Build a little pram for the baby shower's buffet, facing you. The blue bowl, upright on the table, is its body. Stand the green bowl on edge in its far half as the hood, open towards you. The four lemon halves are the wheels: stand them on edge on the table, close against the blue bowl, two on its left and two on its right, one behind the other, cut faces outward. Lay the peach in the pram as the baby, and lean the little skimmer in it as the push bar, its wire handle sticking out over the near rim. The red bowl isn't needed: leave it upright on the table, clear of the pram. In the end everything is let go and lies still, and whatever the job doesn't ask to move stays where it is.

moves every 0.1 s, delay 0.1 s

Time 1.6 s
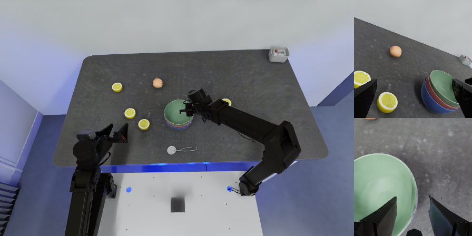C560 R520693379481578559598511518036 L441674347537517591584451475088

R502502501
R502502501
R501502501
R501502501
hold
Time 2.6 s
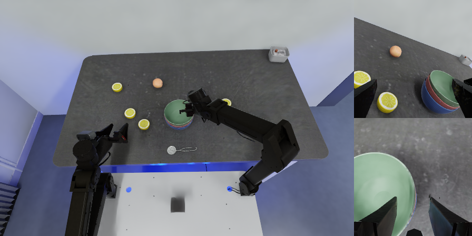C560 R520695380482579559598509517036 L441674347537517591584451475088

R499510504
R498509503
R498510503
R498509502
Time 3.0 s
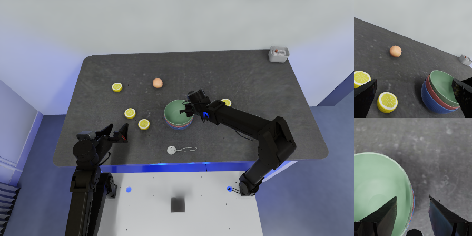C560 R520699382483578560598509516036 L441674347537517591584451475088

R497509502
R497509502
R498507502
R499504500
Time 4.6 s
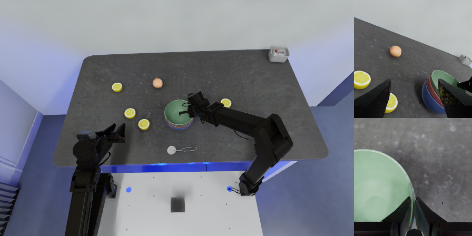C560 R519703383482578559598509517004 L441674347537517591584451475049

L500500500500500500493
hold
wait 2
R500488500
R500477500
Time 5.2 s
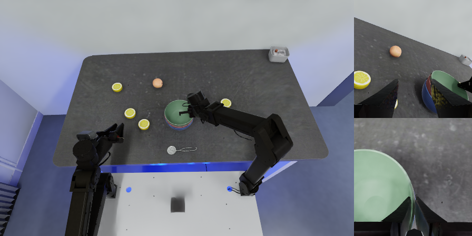C560 R519703382482579559598509518004 L441674347537517591584451475037

R500463500
R500457500
R501462498502498498496
R503469497503496496496
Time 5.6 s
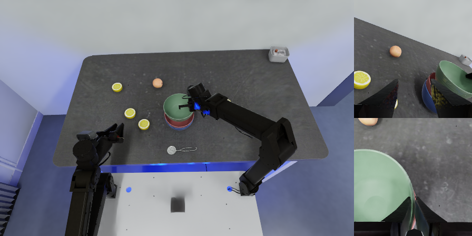C560 R519689383482578560598509518004 L441674347537517591584451475037

R505476497505494494496
R506478499506493494496
R507479499508491492496
R508479500510489490496
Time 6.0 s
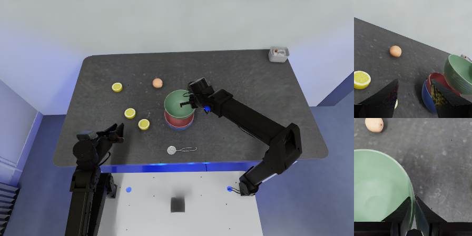C560 R521680382482576563597502526004 L441674347537517591584451475037

R512480501513487486496 L501501501
R514483501515485484496 L502501502499500501500
R514485502516484482496 L505502504499501502500
R512486503517483482496 L506502507499501503500
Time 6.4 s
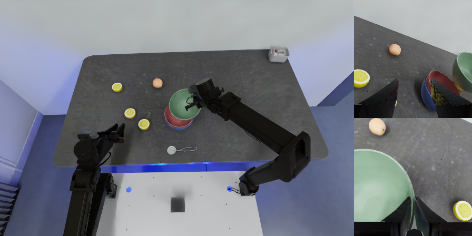C560 R525674382482569571589481542004 L442675347538519591584451475037

R512488503517483481496 L511503510498501505500
R512489503518483481496 L514504513498501506500
R511489503518483481496 L518506518497502509500
R510489503518482482496 L522508523496503510500
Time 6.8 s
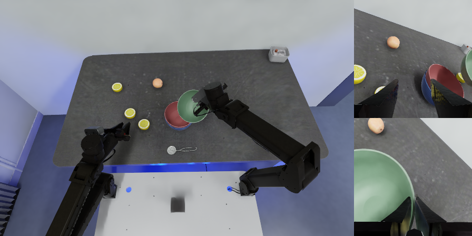C560 R530671382481558579570452552004 L447678351540526588585454475037

R509490503517481482496 L526509525495503511500
R508492502517481482496 L527509525495503512500
R507494502518482482496 L527509525496504512500
R506494502518481482496 L528510525496504511500
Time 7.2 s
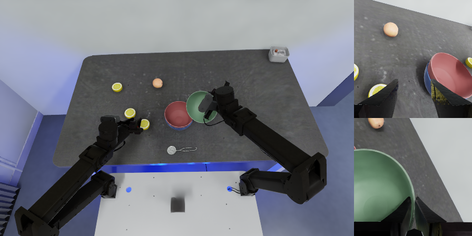C560 R536670383475547585544428553004 L458683360540541582590464474037

R506494502518481482496 L529511525495504511500
R505494502518481482496 L528511525495504511500
R505496501518481481496 L527511524494504512500
R505497501519481481496 L527512523494505512500
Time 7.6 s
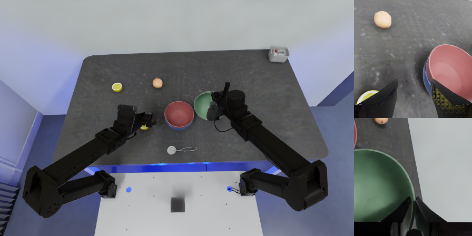C560 R540670384465537586515411544004 L469688369538554575592474472037

R505497500519481482496 L525513520494504511500
R504496500518481482496 L522515518494504511500
R503496499517482483496 L519512515495503509500
R503497499516483484496 L516511513496503508500
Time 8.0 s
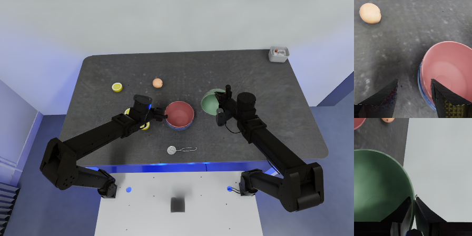C560 R543671384454529584486404525004 L478693378534564568594483469037

R502500499512486486496 L513510510496503507500
R501499499510489489496 L511509509497502507500
R499499498507492493496 L508507506497502506500
R499499498505494496496 L506506505498502504500
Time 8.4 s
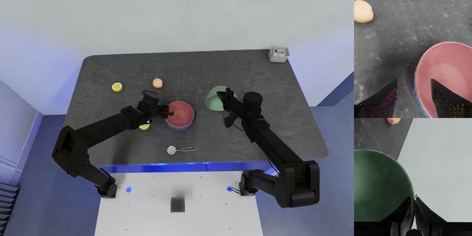C560 R545671385446525580468406509004 L483696382532570564594488467037

R498500499503496498496 L503505503499501503500
R498500499 L501504501
R498499499 L500502500
R498499498 L500502500
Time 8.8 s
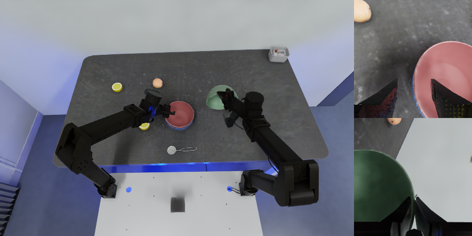C560 R545671385445525580465406505004 L484697382531571563593490466037

R498499498
R498499499
hold
hold
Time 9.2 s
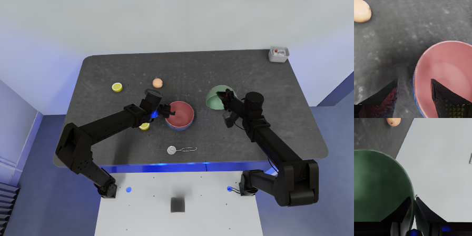C560 R545671384444524579465406504004 L484697382530571563593491466037

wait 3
L502508502
L504514504
L504514504
L504510504
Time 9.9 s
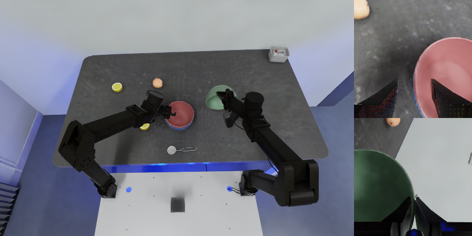C560 R545671384444524579465406504004 L485701383530572562593491466037

L504508504
L503508504
L502507504
L502506504
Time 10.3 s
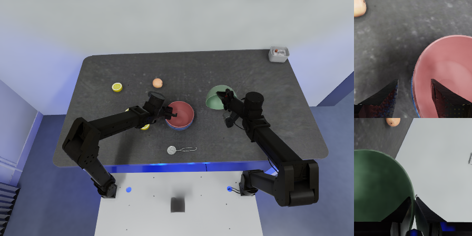C560 R545671384444524579465406504004 L486704384530572563593491465037

L501507503
L501507503
L500504502
L500501502
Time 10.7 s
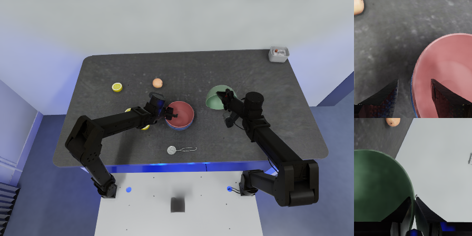C560 R545671384444524579465406504004 L487707385530572563593491465037

hold
hold
L500500501500500499463
L500500501500500499463
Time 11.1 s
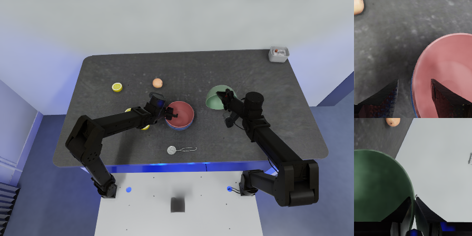C560 R545671384444524579465406504004 L487707385530572563593491466029

L500500500500500499479
hold
hold
hold
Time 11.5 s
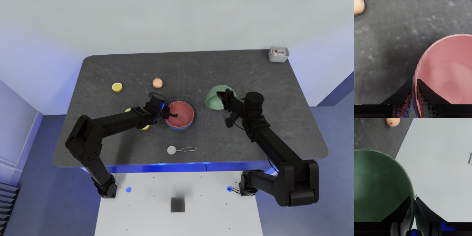C560 R545671384444524579465406504004 L486707386530572563593491466005

L501489500
L500479500
L500466500
L500459499
L494465500499499500496
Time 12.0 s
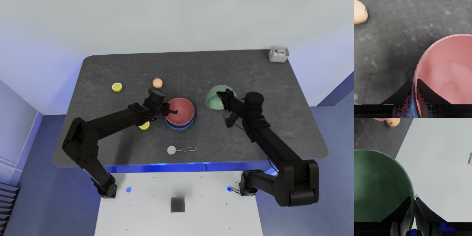C560 R545671384444524579465406504004 L487698386530571563593491466005

L489474501498498500496
L481484504497496499496
L476487506497496499496
L466489511498495498496
